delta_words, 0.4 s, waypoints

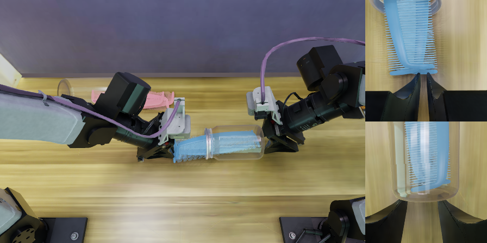R 191 522 270, -63 77 0, 2 2 100, 41. L -29 553 257, 76 64 0, 0 0 -100, 8. Camera 572, 0 85 53, 100 0 0

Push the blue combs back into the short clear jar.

R right 10 up 17 away 3 tipaway 0 close 32 L left 14 up 24 away 1 ccw 1 tipleft 1 open 31
